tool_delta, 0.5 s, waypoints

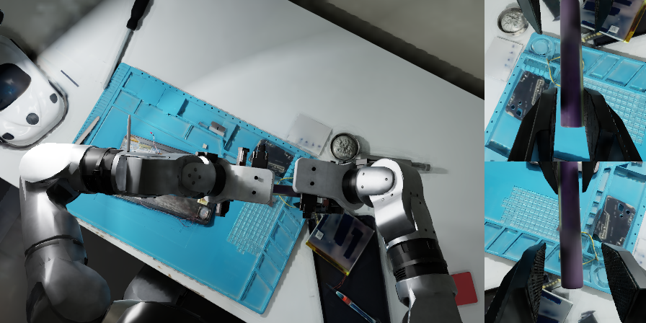R 92 747 100, -60 80 7, 13 1 99, 41. L 35 752 105, 67 74 1, -14 13 -98, 18. Camera 861, 0 98 19, 100 0 0

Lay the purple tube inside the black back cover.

R498499514500498499496 L500500500500500500482
